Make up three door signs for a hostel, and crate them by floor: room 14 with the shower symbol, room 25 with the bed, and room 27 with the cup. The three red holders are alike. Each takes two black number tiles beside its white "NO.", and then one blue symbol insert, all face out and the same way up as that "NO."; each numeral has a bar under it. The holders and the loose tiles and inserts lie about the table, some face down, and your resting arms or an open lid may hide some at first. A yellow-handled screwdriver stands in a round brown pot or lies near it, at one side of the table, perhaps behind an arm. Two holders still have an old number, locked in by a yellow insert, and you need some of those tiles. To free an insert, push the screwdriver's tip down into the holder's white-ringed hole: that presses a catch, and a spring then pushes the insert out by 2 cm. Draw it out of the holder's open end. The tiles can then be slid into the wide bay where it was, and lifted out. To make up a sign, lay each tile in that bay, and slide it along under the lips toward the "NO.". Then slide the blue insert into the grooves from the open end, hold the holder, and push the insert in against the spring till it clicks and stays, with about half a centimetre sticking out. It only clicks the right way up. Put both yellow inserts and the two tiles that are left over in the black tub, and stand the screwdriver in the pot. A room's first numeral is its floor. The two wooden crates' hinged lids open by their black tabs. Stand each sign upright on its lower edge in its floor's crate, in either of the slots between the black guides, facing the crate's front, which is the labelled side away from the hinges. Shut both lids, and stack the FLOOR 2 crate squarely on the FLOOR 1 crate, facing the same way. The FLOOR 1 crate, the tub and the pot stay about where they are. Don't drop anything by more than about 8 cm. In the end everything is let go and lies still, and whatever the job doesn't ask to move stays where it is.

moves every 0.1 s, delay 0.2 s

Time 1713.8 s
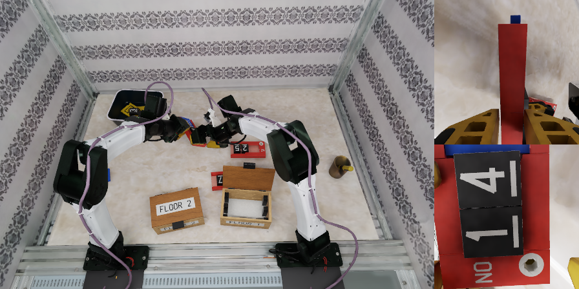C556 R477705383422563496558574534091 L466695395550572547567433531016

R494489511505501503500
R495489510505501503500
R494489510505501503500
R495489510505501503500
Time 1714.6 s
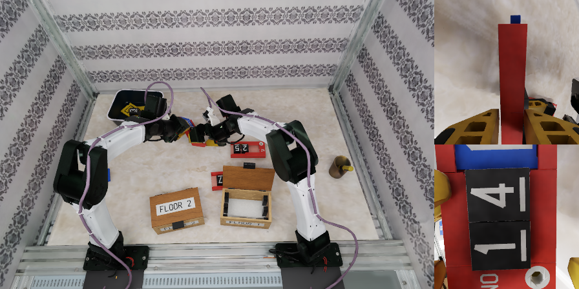C556 R476703385421561499557574536091 L466695395550572547567433531016

hold
hold
R500501499499500500469
R500501499499500500469
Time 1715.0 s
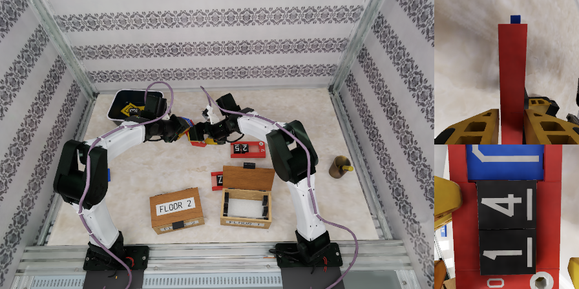C556 R475702386420560500556574537091 L466695395550572547567433531016

R500501499499500500484
R500500499499500500490
R500500499499500500490
R500500499499500500490
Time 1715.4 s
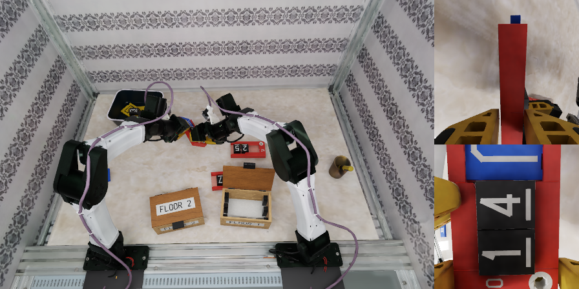C556 R476702386420561500556574537070 L466695395550572547567433531016

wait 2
L500500500500500500522
L500500500500500500522
L500501499500500500515
R500496499 L499507497
R500497499 L498507497
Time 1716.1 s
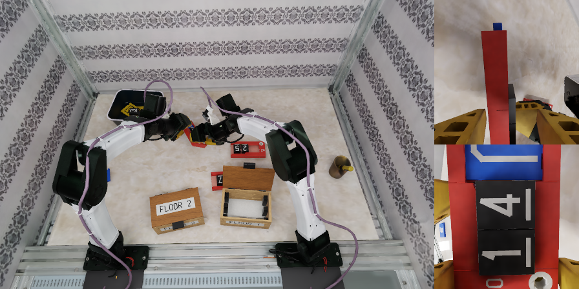C556 R476703386421561499557574535070 L466693396551571549567432530036

R500497499 L498507497
R500497499 L492504491496500502500
R500497499 L487501484494501502500
R500497499 L481492478494500502500
R500497500 L478487476495500503500
R499496500 L477490476495500504500
R499496500 L482502477493501504500
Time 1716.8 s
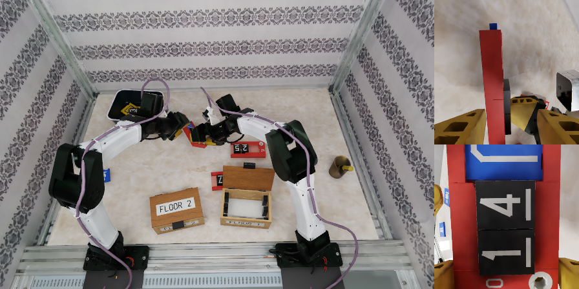C556 R476703385421561499557574535070 L464687394552569550565430529037

R499496500 L484510480493500504508
R500496501 L484513484494499504507
R500496501 L485513486495499504500
R500496501 L490518488495499505500
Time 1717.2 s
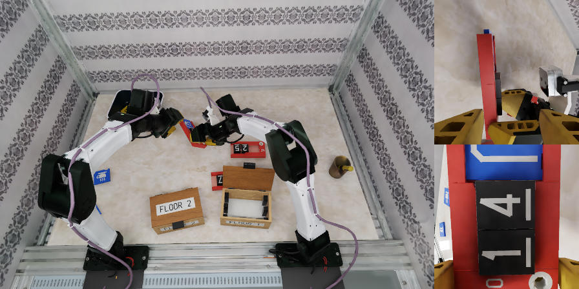C556 R476703385421561499557574535070 L460681391551568552565429529044

R500496501 L494524489493500505500
R500497501 L497529490493501505500
R500496501 L498531492493501505500
R500497501 L500533493493501505500
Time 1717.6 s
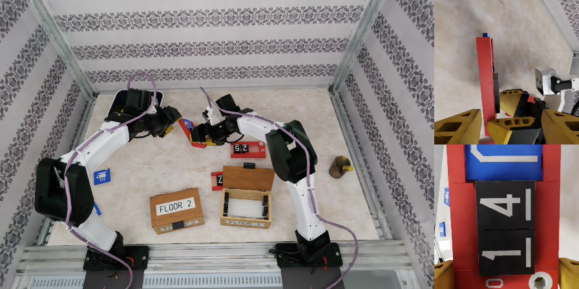C556 R476703385421561499557574535070 L459679391551567554564429528043

R500497501 L499532494493500505500
R500497501 L499531494493500505500
R500497501 L499531494493500505500
R500497501 L498531494493500505500
R500497500 L498532494493500505500
R500497500 L498531494493500505500
R500497501 L498529495493500505500
